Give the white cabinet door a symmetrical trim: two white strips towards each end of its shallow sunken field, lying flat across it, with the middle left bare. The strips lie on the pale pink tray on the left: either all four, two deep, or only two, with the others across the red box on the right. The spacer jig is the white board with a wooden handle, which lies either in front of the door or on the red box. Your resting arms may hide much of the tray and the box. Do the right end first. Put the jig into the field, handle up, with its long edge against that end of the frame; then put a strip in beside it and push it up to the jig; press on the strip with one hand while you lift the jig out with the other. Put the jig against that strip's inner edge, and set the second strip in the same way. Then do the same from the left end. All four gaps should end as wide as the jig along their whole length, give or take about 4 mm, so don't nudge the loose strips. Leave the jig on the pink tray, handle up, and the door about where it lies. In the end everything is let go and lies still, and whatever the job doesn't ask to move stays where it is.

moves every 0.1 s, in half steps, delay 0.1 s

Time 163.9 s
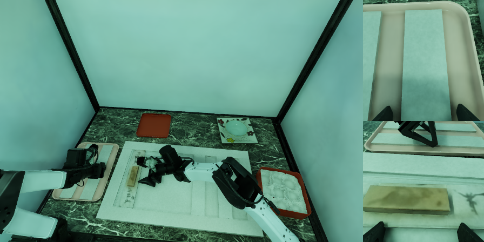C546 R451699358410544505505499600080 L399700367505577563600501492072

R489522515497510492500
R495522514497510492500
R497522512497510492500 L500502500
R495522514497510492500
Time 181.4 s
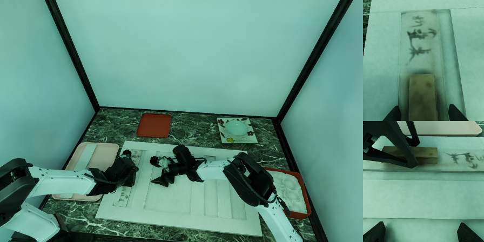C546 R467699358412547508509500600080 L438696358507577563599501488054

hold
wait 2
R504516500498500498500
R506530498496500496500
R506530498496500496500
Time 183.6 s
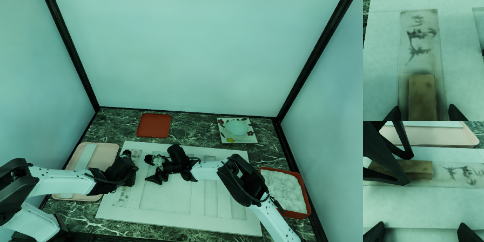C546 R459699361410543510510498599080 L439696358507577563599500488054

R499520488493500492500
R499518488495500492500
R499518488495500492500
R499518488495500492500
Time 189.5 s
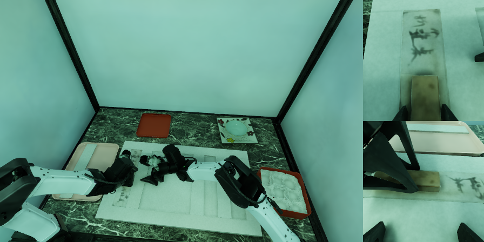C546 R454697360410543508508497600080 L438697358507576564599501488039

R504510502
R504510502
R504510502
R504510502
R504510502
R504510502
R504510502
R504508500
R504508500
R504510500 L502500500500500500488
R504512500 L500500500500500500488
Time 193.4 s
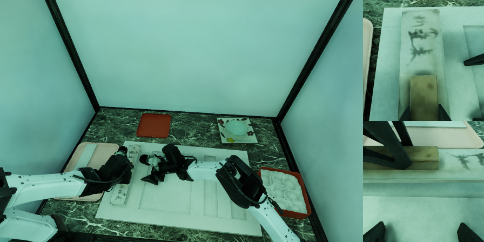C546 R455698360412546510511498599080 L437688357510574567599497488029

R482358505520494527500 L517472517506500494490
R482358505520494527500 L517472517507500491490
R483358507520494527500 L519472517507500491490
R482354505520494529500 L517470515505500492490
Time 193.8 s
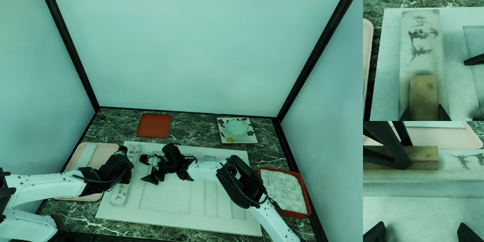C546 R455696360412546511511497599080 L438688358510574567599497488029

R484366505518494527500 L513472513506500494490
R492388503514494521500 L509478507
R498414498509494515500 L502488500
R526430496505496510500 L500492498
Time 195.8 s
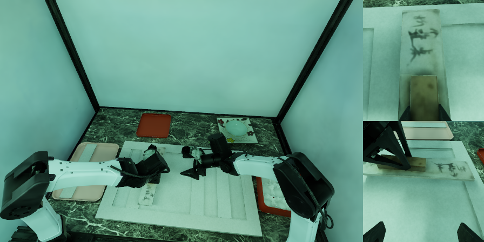C546 R501678358413547512513498599080 L468684354510579560599498486029

R537490481494492500500 L492546497500494506490
R535486485496494502500 L490552497500496506490
R527486488496494502500 L488550495501496508490
R515488485496494504500 L483548493501496508490
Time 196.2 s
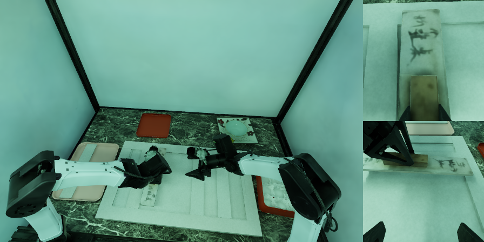C546 R506679357413549511512499599080 L469687355510579560599497487029

R507488485496494504500 L483546493501496508490
R503488488496494504500 L483546491501496508490
R503486488498494504500 L483546491499496510490
R501484490498494504500 L483546491499496510490
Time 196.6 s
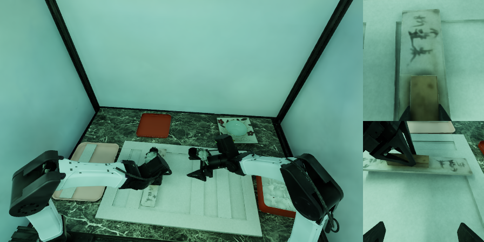C546 R507679356414549511512499599080 L470689355510579560599497487029

R501484490498494506500 L483546489499498510490
R501484492498496504500 L483540489501498508490
R502488496 L481536489501498508490
R502496498 L481534489499498508490
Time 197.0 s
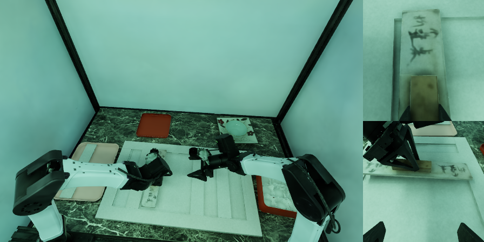C546 R507677355413548509510500600080 L470691355510579560599497487029

L481532491499498508490
L481532489499498510490
L481532489499498510490
L481530489499498510490
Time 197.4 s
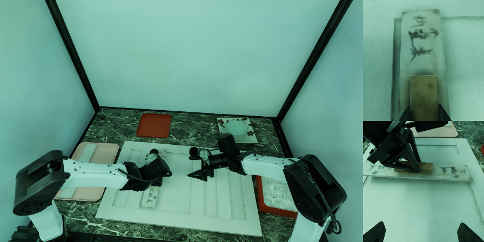C546 R508677355412547508509500600080 L469692355510579560599497487029

L487520493498498506490
L494506498
hold
hold
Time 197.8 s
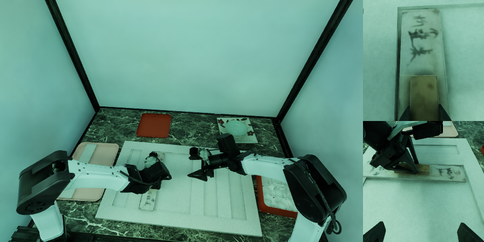C546 R508677355412547508509500600080 L467695353507580560599501488029

L498500504
L495500508
L495500510
L493502515
L493502515
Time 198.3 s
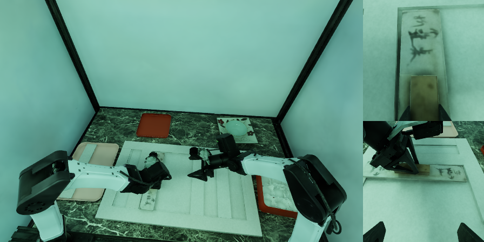C546 R508677355412547508509500600080 L468695354507580560599500488029

L491504517
L491508513500502502490
L494514506502502502490
L496516502504502502490
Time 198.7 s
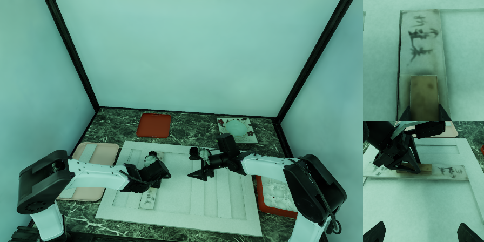C546 R508677355412547508509500600080 L467695355507579561599500489029

L498514500506502502490
L498510498
L498504500502502502490
L500502498
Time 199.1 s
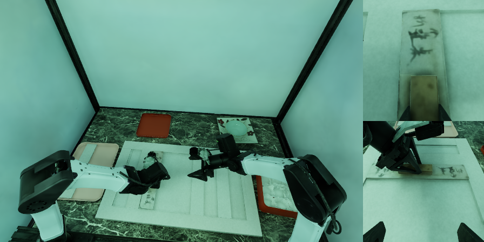C546 R508677355412547508509500600080 L466697356507577563599500490029

hold
hold
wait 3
L500502498500504502528
L500502498500502500528
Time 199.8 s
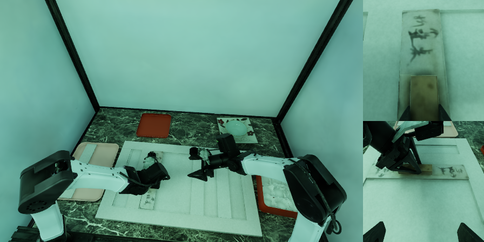C546 R508677355412547508509500600080 L466697355507577563599500490031

L500502498500502500521
hold
hold
hold
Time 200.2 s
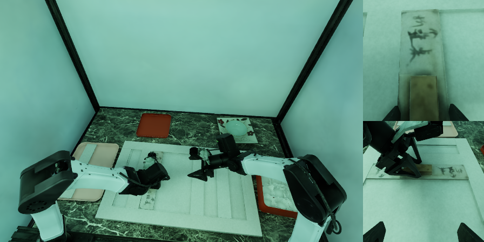C546 R508677355412547508509500600080 L466697355507577564599500489055

L502492500500500498500
L504484502502500496500
L506468504503500492500
L510452505507500487500
L502420506505500488500
L494396506505500490500
L463410509502500494500
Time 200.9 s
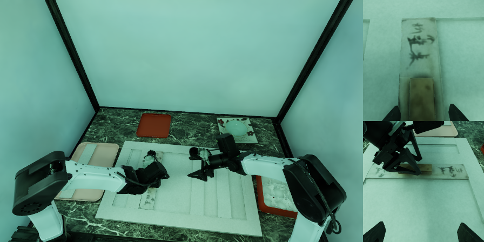C546 R508677355412547508509500600080 L466692356510575565599497488055

L437432515
L415458517498498500500
L425486510494498504500
L426500506492502505500
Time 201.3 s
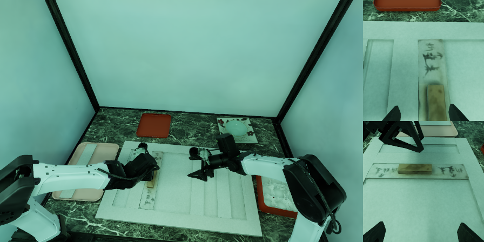C546 R508677355412547508509500600080 L458681358511572568599495490055

L430502505492504503500
L412502509494502500500
L439492511
L445490510498504494500
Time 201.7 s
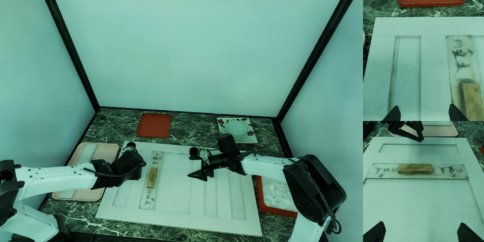C546 R508677355412547508509500600080 L445682359506575566600500492055

L445492512498506494500
L423496514498504496500
L443494512498504496500
L449492512500508494517
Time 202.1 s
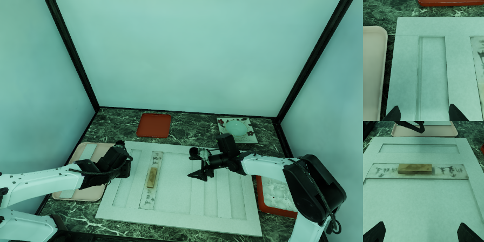C546 R508677355412547508509500600080 L433682360504575566600500494055

L447494514500510494517
L427498514498506494510
L447492512500506494500
L455490512502510494500
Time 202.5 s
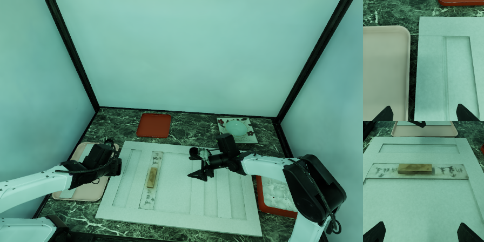C546 R508677355412547508509500600080 L421683362502576565600501495072

L451494512500512494500
L429498514500508496500
L447492514502508494500
L455492512502512494500
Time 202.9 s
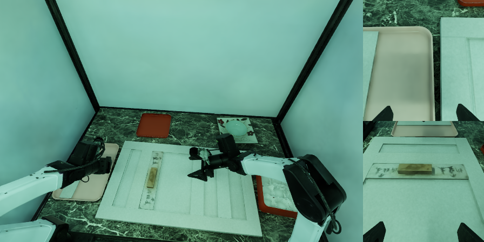C546 R508677355412547508509500600080 L409683364501577564600502497072

L453492514502512494500
L433492517502510494500
L451492514504510494500
L455492515504514494500
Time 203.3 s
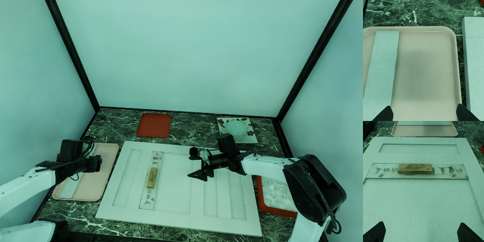C546 R508677355412547508509500600080 L397683365499578563600503498072

L455492517506514494500
L447492520506512494500
L452490522506510494500
L468484523508514493500
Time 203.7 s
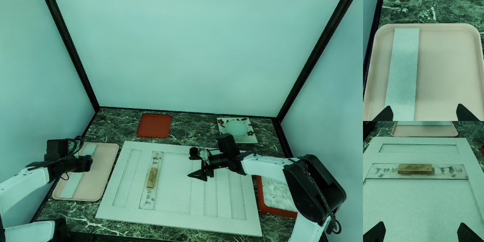C546 R508677355412547508509500600080 L387685365499579562600503498072

L476478528510514493500
L478470532512512493500
L481468534512510495500
L484466531513510493500
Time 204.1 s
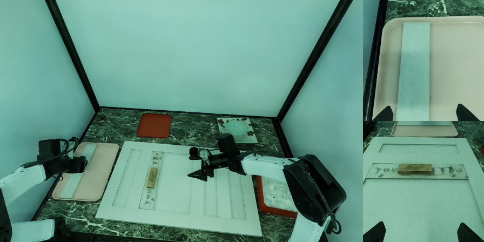C546 R508677355412547508509500600080 L381686365500580560600503496072

L486468529512508493500
L488470529512508493500
L488470529512506493500
L488470527512506493500
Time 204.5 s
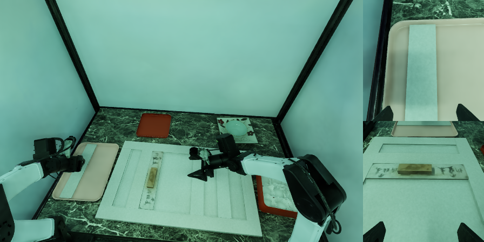C546 R508677355412547508509500600080 L378686366500580560600503495072

L492470525512506493500
L498470526512506493500
L502470526512506493500
L502472524512506493500
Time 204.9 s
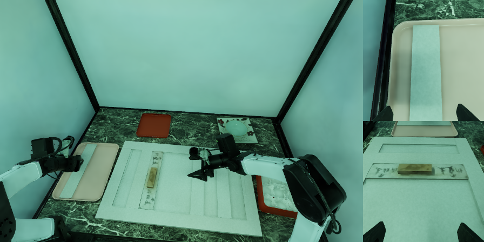C546 R508677355412547508509500600080 L376686366500580560600503495072

L502472524512504493500
L502470524512504493500
L502474522510504493500
L503482516508502495500
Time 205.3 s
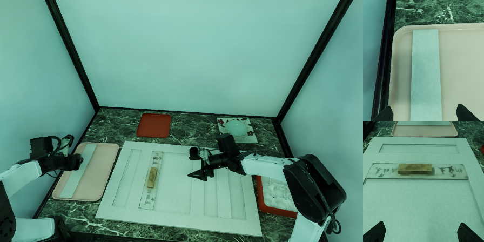C546 R508677355412547508509500600080 L376684368502578562600502494072

L505494508
hold
hold
L502504498
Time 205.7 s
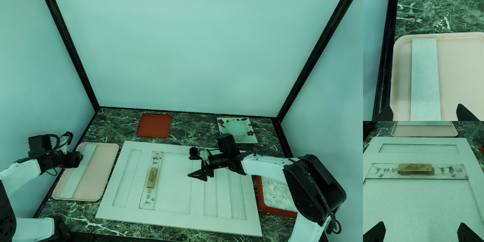C546 R508677355412547508509500600080 L376682370504576565600501493072

L502504496
L502504496
L502504496
L500504496
L500504496
L500504496
L500504496
L500534496
L500558496
L502576496
L500558500
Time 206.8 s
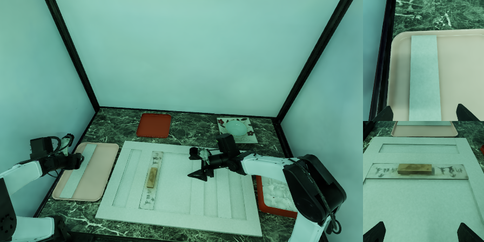C546 R508677355412547508509500600080 L377687369504577564600500493072

L497538508
L493526513506500504500
L495530508
L496534502
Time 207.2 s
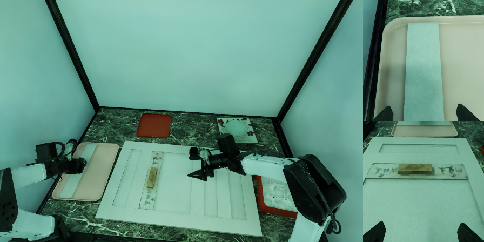C546 R508677355412547508509500600080 L377694369504577563600500493072

L498526502
L498520504
L498516502
L498516500
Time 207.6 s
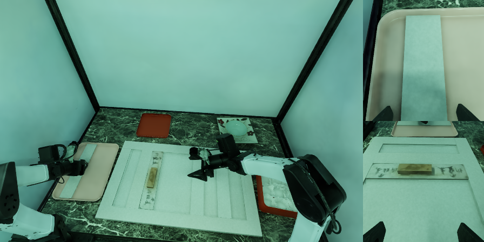C546 R508677355412547508509500600080 L377698369504577564600500493072

L498518498
L500520498
L500520498
L500514498
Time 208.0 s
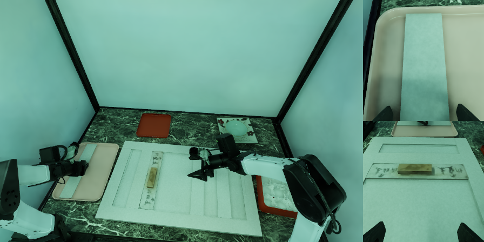C546 R508677355412547508509500600080 L376700370504577564600500493072

L500510496
L500508496
L502508494
L502508494
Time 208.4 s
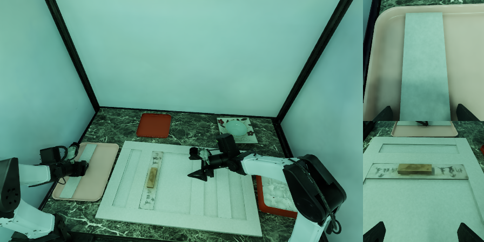C546 R508677355412547508509500600080 L376700370504576565600500493072

L502508494
L500508496
L500506498
L500504498
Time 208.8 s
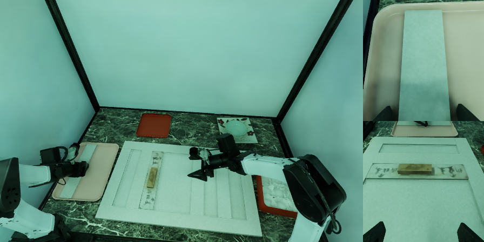C546 R508677355412547508509500600080 L377701369504577564600500493072

hold
hold
L498500498500500500476
L498500498500500500476
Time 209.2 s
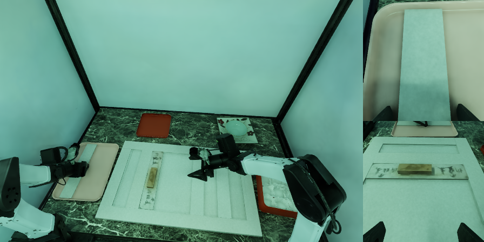C546 R508677355412547508509500600080 L377701369504577564600500493067

L500502498500500500485
L502502498500502500495
L502502498500502500495
L502502498500502500495
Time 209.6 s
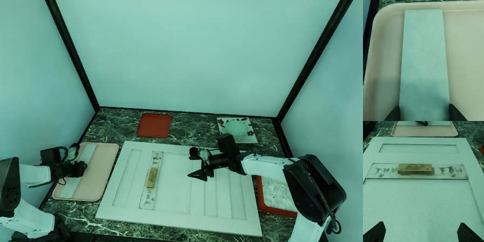C546 R508677355412547508509500600080 L376701369504576564600500493053

L502500498500502500505
L502500498
L502500500
L502496500
L502496500
L502494502
L502494502
L502494502
L502494500
L500494502
L502494502
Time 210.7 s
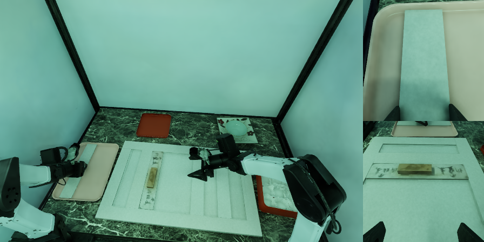C546 R508677355412547508509500600080 L376701369504576564600501493053

L502494502
L500494502
L498494502
L498494504
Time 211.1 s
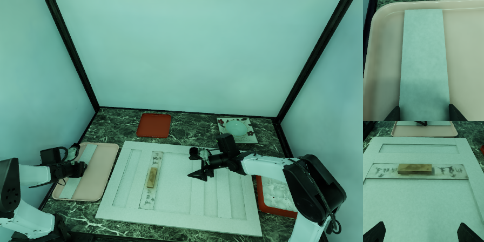C546 R508677355412547508509500600080 L377701369504577564600501492053

L498496506
L498496506
L498496506
L498496506
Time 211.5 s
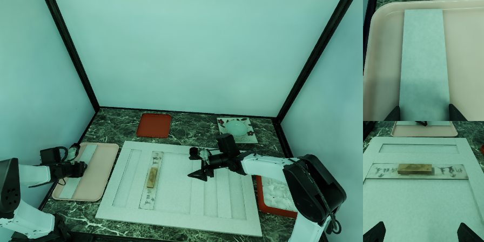C546 R508677355412547508509500600080 L377701369505577563600500492053

L499490508506498502500
L497484510508498501500
L495474512512498503500
L493464515514498505500
L493454519519498507500
L493452519519498507500
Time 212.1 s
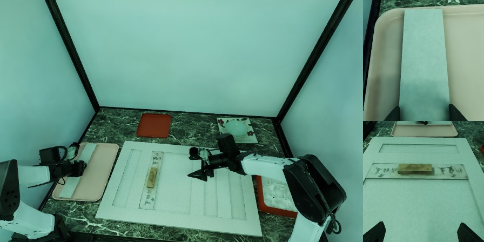C546 R508677355412547508509500600080 L377699370504575566600501492053

L499434512514498505500
L505416508510498503500
L532422502506498502500
L560440499
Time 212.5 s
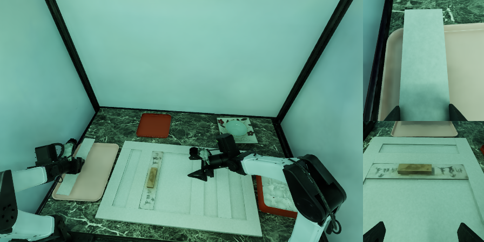C546 R508677355412547508509500600080 L377689371503571570600504492053

L581476488496496498500
L581500480490492497500
L573506478492486499500
L567506481494484500500
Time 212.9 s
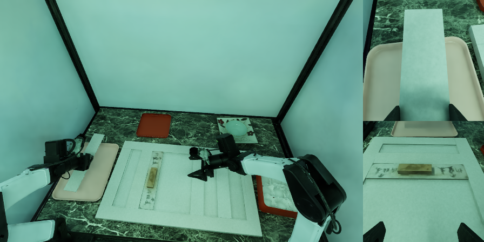C546 R508677355412547508509500600080 L392683370508571570599503486053

L567504483496484500500
L565506483498482500500
L563504485498480502500
L565498491500480502500
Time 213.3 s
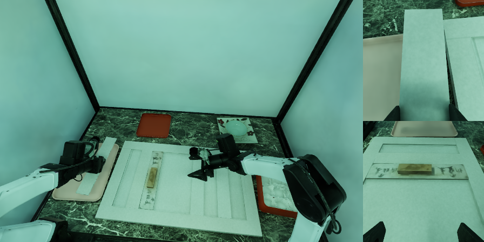C546 R508677355412547508509500600080 L407684366509574566599502483053

L564496495500480502500
L564494501502480500500
L566492503504480500500
L568494501504480500500
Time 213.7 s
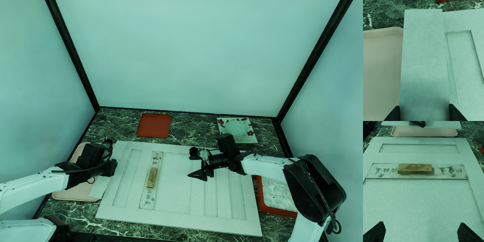C546 R508677355412547508509500600080 L421685363509577563599502483053

L570492501504480500500
L570492501504480502500
L568492501506480502500
L568494501506482502500
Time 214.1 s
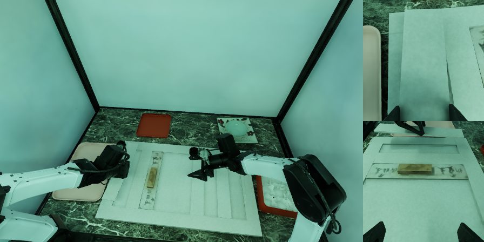C546 R508677355412547508509500600080 L435685360509578561599501483053

L568496501506482502500
L570496501504482502500
L572494500506484502500
L572496498506484502500
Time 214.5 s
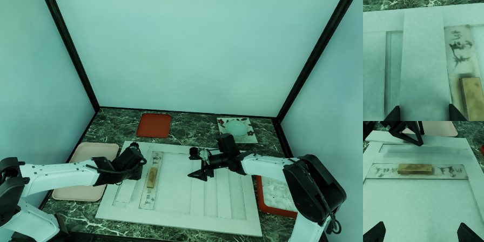C546 R508677355412547508509500600080 L450685358509579560599500484053

L570498497506484502500
L570498499504484502500
L572500498504486504500
L572498498506486504500
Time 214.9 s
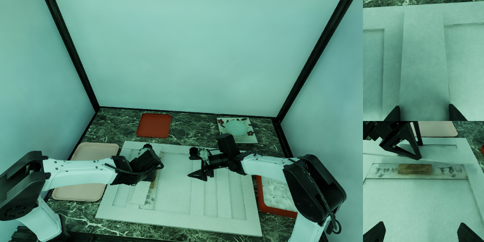C546 R508677355412547508509500600080 L464685356510581558599499485053

L572500496506488504500
L570512495506488506500
L562518497506488506500
L552522498506488506500
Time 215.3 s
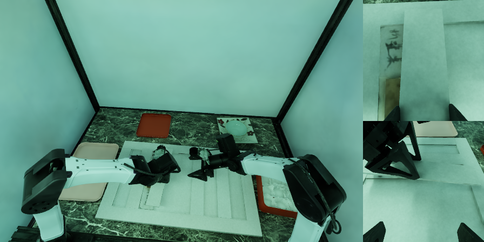C546 R508677355412547508509500600080 L479686354510582557599497486053

L528518502506488506500
L509522507508490505500
L497524510510490505500
L493530513510492505500
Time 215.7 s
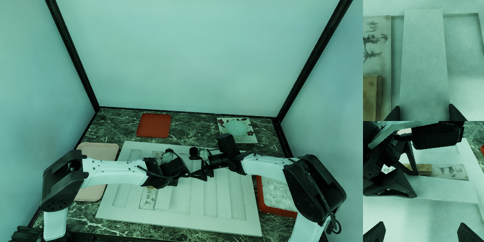C546 R508677355412547508509500600080 L485689353509583555599498487053

L495532512512492505500
L495528512512492503500
L493524513512492503500
L491524511512492503500
